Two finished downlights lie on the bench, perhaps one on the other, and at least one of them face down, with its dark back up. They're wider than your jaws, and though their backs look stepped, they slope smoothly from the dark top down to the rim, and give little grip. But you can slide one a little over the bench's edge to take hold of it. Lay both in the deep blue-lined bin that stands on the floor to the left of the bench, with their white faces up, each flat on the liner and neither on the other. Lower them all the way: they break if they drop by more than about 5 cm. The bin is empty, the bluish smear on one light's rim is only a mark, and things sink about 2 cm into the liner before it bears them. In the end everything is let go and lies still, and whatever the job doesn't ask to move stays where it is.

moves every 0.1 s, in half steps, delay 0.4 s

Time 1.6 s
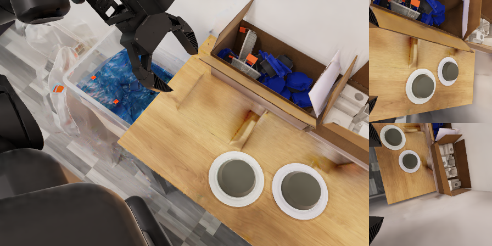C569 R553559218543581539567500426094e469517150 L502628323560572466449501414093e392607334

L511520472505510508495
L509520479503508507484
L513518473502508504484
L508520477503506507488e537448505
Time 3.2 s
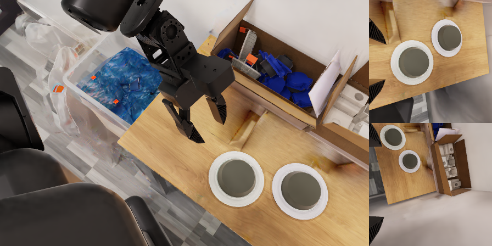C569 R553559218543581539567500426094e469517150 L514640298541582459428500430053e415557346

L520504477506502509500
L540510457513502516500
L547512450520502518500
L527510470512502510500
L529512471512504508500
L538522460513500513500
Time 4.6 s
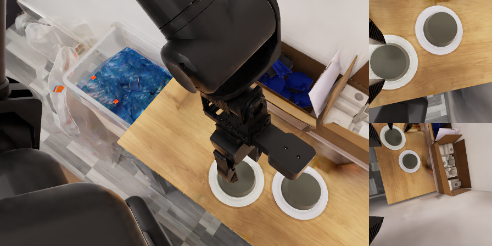C569 R553559218543581539567500426094e469517150 L531647280522595477428500431053e463535328

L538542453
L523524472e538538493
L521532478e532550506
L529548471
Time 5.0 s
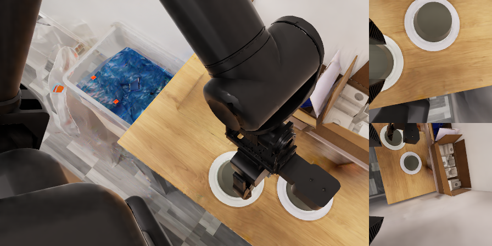C569 R553559218543581539567500426094e469517150 L538653273518597481428500431053e477539321

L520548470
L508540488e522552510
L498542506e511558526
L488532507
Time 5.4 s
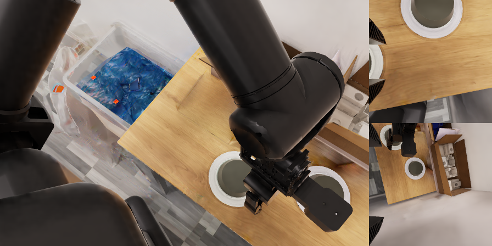C569 R553559218543581539567500426094e469517150 L544659268518597482428501431053e485545318

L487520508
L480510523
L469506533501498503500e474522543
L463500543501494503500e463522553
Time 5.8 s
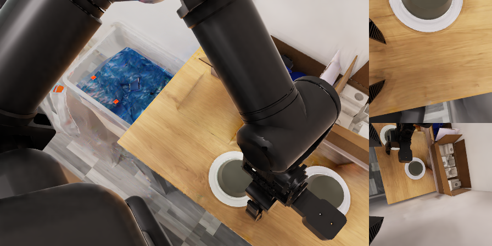C569 R553559218543581539567500426094e469517150 L546669265518597482427501431053e490556319

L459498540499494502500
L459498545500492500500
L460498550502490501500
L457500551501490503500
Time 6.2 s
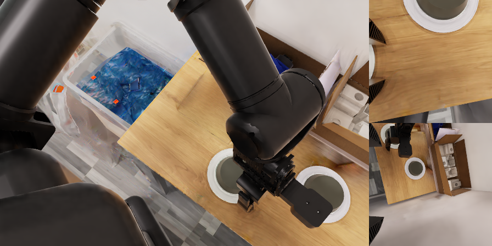C569 R553559218543581539567500426094e469517150 L541670270518597483428501430053e487559325

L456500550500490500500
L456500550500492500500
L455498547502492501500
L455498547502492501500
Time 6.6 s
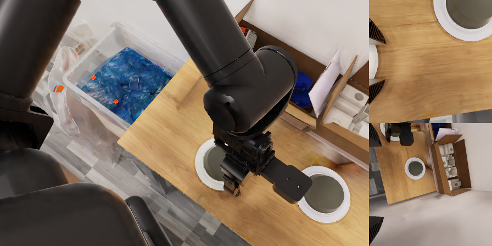C569 R553559218543581539567500426094e469517150 L534670279519597483433500426053e478560334

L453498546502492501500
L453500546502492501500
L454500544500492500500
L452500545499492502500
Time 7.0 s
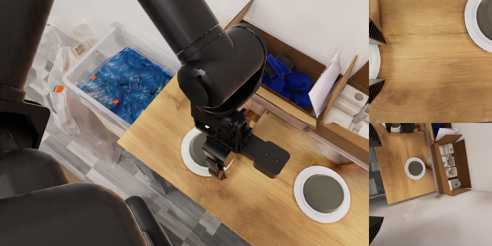C569 R553559218543581539567500426094e469517150 L526669288520597485438500422053e466559341

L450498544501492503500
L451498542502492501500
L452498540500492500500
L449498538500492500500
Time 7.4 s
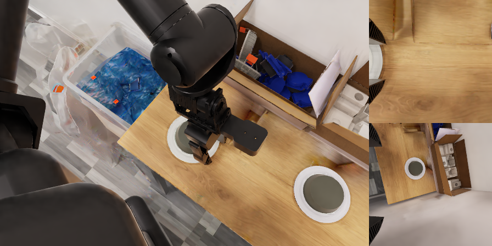C569 R553559218543581539567500426094e469517150 L517669298521597486443500418053e454560346

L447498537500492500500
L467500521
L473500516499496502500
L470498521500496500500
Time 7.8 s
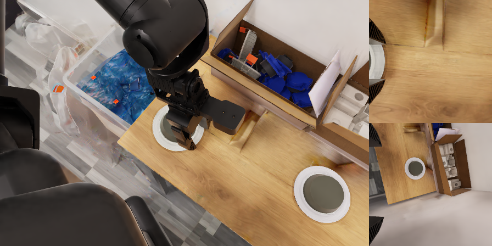C569 R553559218543581539567500426094e469517150 L508668305521597487447500415053e441562349

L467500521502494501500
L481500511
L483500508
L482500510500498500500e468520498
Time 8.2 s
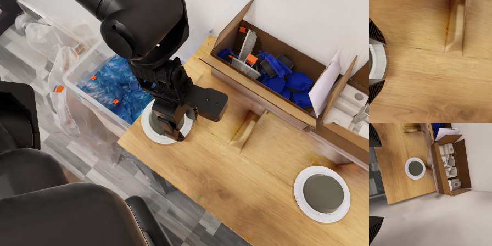C569 R553559218543581539567500426094e469517150 L500668311522597488451500413053e429565350

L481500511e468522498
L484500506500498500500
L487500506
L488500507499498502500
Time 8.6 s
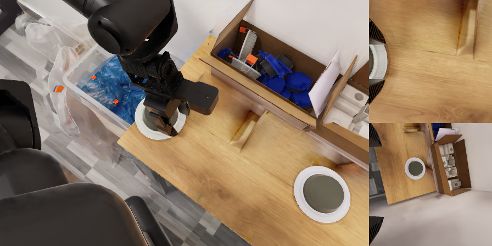C569 R553559218543581539567500426094e469517150 L496667314522597489453501412053e422568350

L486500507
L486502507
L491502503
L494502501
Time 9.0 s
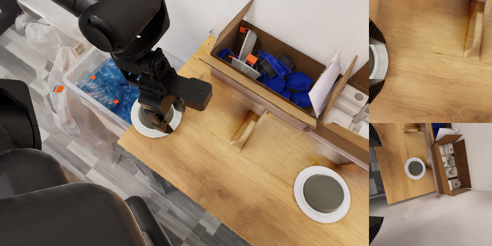C569 R553559218543581539567500426094e469517150 L494667316522597489455500411053e417571349

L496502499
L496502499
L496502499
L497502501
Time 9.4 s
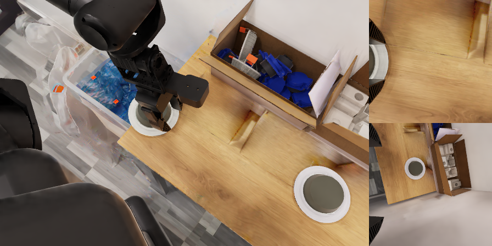C569 R553559218543581539567500426094e469517150 L492667317522597489455500411053e415572349

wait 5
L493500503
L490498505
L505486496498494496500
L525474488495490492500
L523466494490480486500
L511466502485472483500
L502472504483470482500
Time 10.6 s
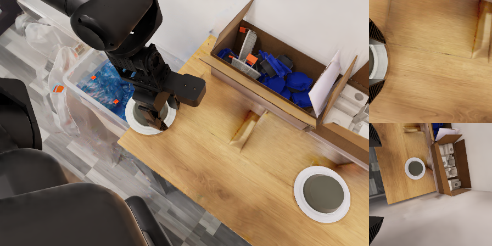C569 R553559218543581539567500426094e469517150 L490667317522597489456499410053e412574348

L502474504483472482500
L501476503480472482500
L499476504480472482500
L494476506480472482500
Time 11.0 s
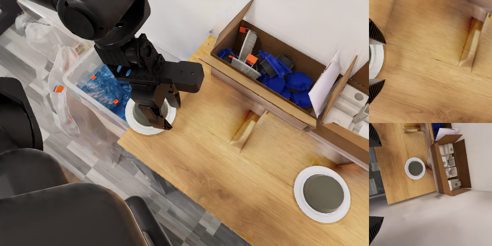C569 R553559218543581539567500426094e469517150 L492662316532594485470494405053e404580346

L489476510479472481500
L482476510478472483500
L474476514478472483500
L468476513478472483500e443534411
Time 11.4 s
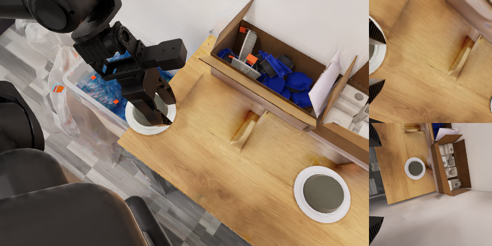C569 R553559218543581539567500426094e469517150 L491659316544588480487484402053e391594338

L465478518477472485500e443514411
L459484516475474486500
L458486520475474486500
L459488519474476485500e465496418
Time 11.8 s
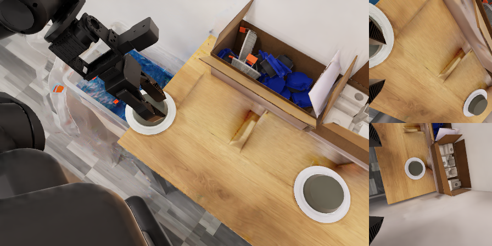C569 R553559218543581539567500426094e469517150 L487653317560576476505466406053e379610319

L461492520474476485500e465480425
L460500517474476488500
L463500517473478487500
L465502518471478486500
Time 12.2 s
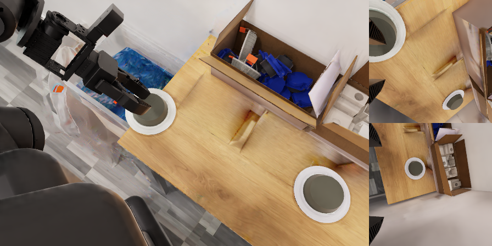C569 R553559218543581539567500426094e469517150 L479650319572564473516447417053e370615301

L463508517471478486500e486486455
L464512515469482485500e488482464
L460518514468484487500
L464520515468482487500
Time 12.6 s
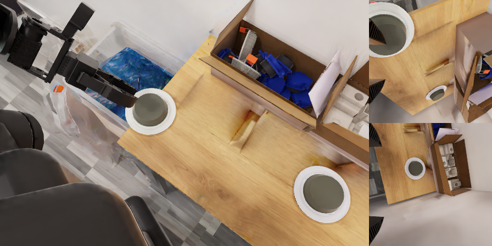C569 R553559218543581539567500426094e469517150 L472649321583550473521429432053e366614288

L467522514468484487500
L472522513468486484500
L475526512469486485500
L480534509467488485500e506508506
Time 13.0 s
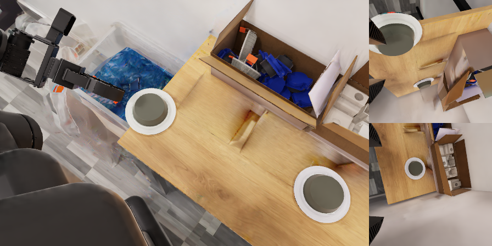C569 R553559218543581539567500426094e469517150 L465651323591534474519414453053e365613281

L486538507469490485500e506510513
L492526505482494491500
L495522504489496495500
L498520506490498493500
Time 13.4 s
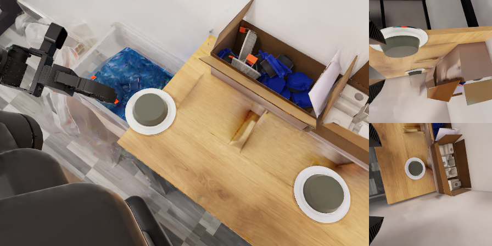C569 R553559218543581539567500426094e469517150 L459655325596517477511403477053e366615279

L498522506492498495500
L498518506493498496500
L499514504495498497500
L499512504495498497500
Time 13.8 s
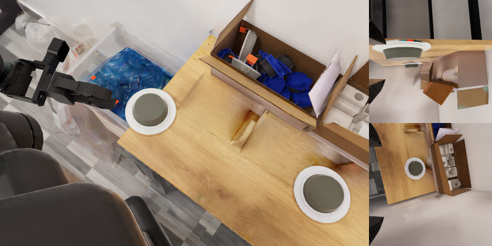C569 R553559218543581539567500426094e469517150 L458660325597507479505401491053e367617281

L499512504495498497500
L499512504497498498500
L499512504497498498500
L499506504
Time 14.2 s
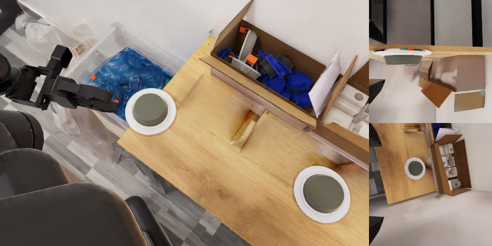C569 R553559218543581539567500426094e469517150 L457664325598503479502400497053e368619283

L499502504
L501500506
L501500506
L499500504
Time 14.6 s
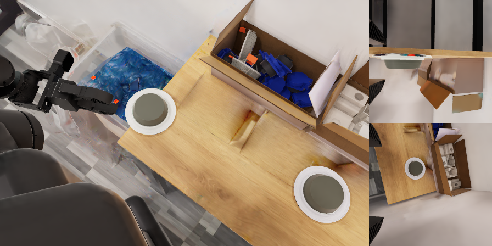C569 R553559218543581539567500426094e469517150 L457666325598500480500400500053e369620284

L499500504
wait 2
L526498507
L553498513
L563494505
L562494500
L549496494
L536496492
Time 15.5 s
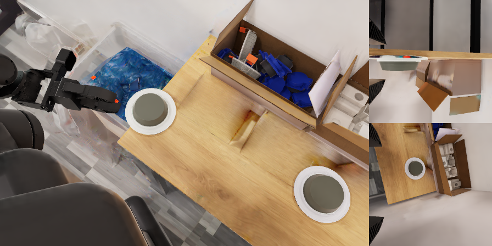C569 R553559218543581539567500426094e469517150 L460667327598501481501400500053e370622284

L530498491
L531498489
L520498491498500499460
L508496495498500499460
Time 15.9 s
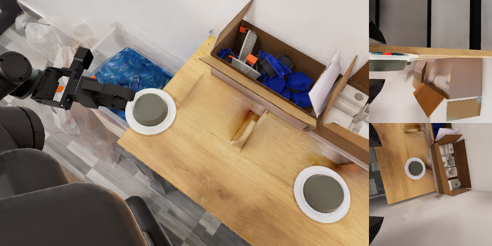C569 R553559218543581539567500426094e469517150 L471666328598501481501400500053e373627286

L501498498498500499460
L498502496500502500471
L497500498500502500471
L498500499500500500471
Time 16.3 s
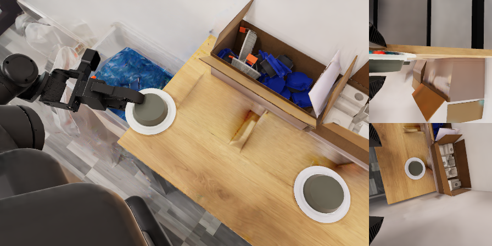C569 R553559218543581539567500426094e469517150 L476666327598500481501400500037e375629286

L497486501
L496470502
L496460502
L496462499
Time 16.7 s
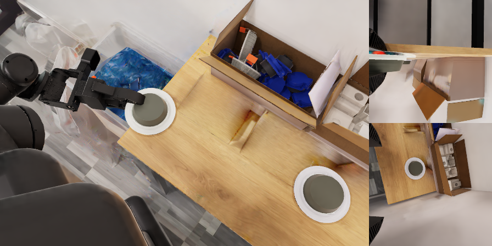C569 R553559218543581539567500426094e469517150 L475666326598500480500400500030e375629286

L497476498
L498490499
L499496497
L499496497
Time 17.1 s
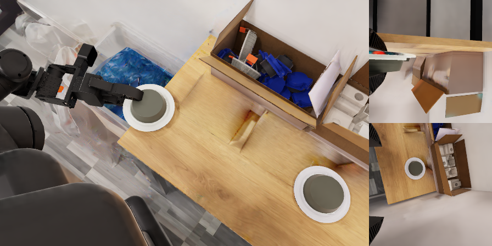C569 R553559218543581539567500426094e469517150 L475661327598501481501400500030e374627286

L499496497
L499496497
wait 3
L476496518513494502490
L453494536528486504490
L443494547536482507490
L446494543536484507490
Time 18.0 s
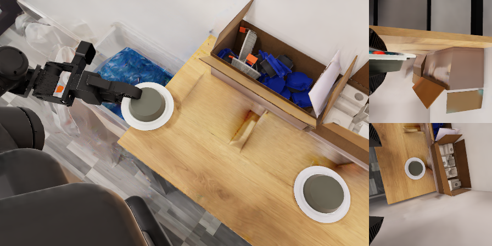C569 R553559218543581539567500426094e469517150 L475659327598500481500400500030e373626285

L451494539535484508490
L454498534535484508490
L462498530537486510490
L469500525536488511490
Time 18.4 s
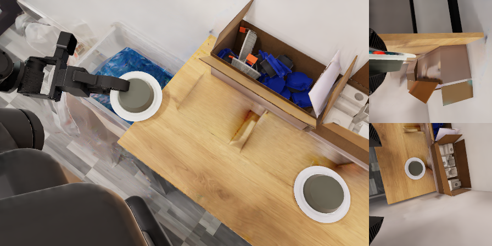C569 R553559218543581539567500426094e469517150 L467658333599505489503401483030e371624279

L476502525535488513490
L481506526535488513490e495482468
L484508528533490515490e494482477
L486516525532490516490
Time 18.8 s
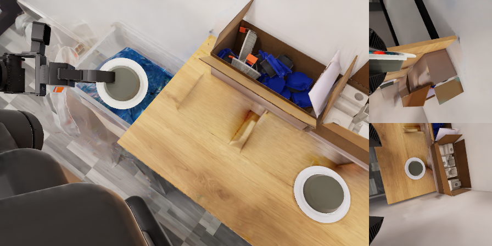C569 R553559218543581539567500426094e469517150 L457658341599514504514411456030e370621269

L493516529532490516490
L499518531532492516490e499492490
L503518533534494517490e493488500
L500526529531494522490
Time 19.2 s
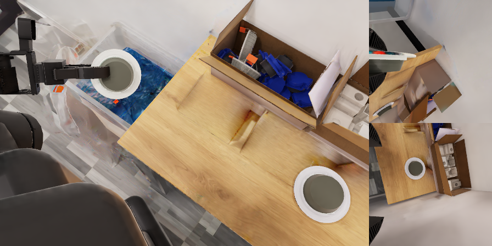C569 R553559218543581539567500426094e469517150 L452660347596522517527427437030e369619263

L503526533529494521490
L506524535530494520490
L509526537531496522490e491494521
L509528537530496524490e485486531
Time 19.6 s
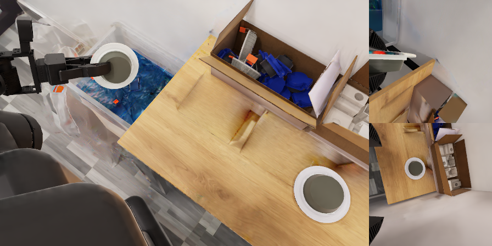C569 R553559218543581539567500426094e469517150 L451664355591529529540450424030e370619261

L505536532526498526490
L503538533525498528490
L505534537526498529490
L505532537525500528490e492496538
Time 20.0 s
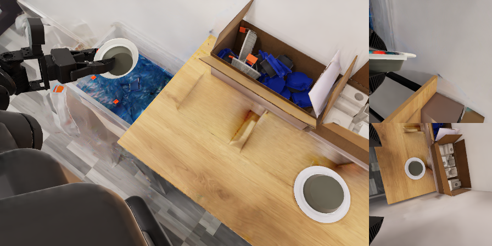C569 R553559218543581539567500426094e469517150 L452670363584536541550476417030e370620262

L502534534522500529490e491492544
L496538531523502531490
L493540529520502532490
L492540531517500533490
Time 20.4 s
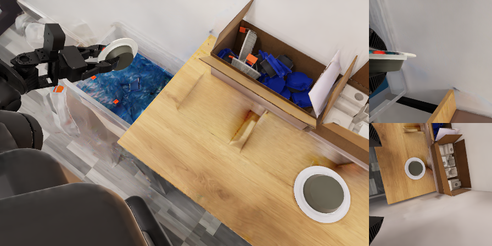C569 R553559218543581539567500426094e469517150 L451677370575544549554501416030e369620267

L490542530516500534490
L490544530515500536490
L489548531512502536490
L489550531509504537490
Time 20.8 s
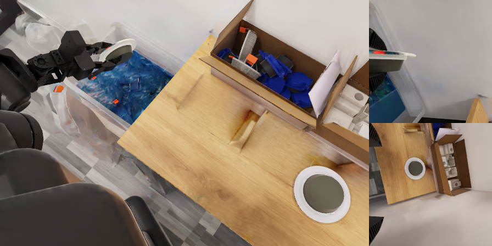C569 R553559218543581539567500426094e469517150 L449684377564552557551526418030e368619274

L487556532509504537490
L489558531508506536490
L495536518503504521490
L497536519502504518490
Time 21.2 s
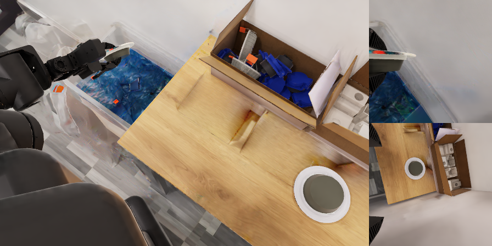C569 R553559218543581539567500426094e469517150 L445695384547562563539549422030e369619285

L490554527503508528490
L494544524504508524490
L498546525503510521490
L497560527504512524490
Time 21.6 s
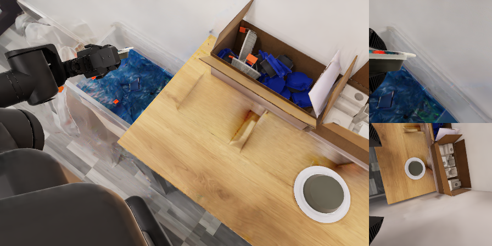C569 R553559218543581539567500426094e469517150 L443704389536568564527558423030e371620294

L497556527504512524490
L501556524503514521490
L504562527506518520490
L503562525506518520490
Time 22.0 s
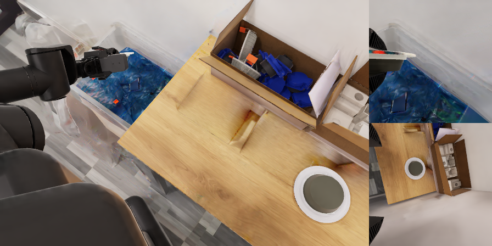C569 R553559218543581539567500426094e469517150 L440716394526574563510563423030e376622305

L505562522504514517490
L508560524504512512490
L509556520503508509490
L505546515502506508490
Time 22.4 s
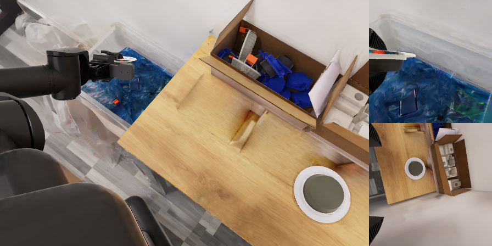C569 R553559218543581539567500426094e469517150 L440729398521576562492564424030e384625314

L505522510502504504490
L503516509
L505522508
L504524505
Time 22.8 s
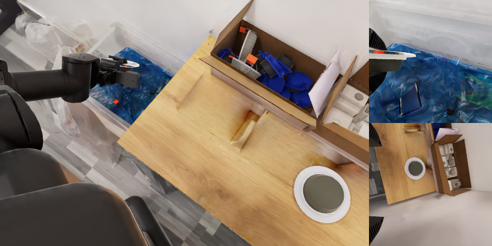C569 R553559218543581539567500426094e469517150 L441741402519577561480564426030e393632317

L503512507
L503508507
L503508507
L502510504
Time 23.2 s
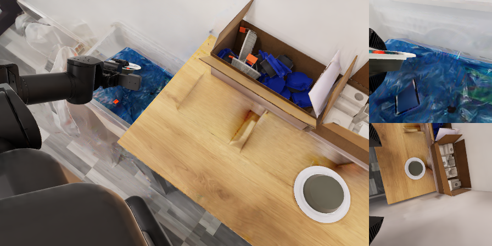C569 R553559218543581539567500426094e469517150 L441747402519577561479564426030e398635317

L501510506
L502510504
L502510504
L504506505
